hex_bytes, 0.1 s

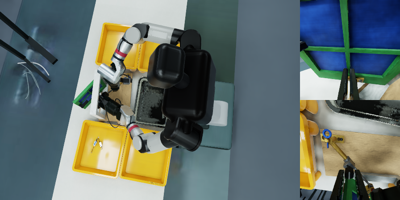R -227 1342 385, -1 100 5, 0 5 -100, 20. L -369 1341 301, -82 20 54, 55 1 83, 0. Camera 1457, 0 98 20, 100 0 0

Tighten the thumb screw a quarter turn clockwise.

8087FE8018018008F0FFF800800800800800800FFF
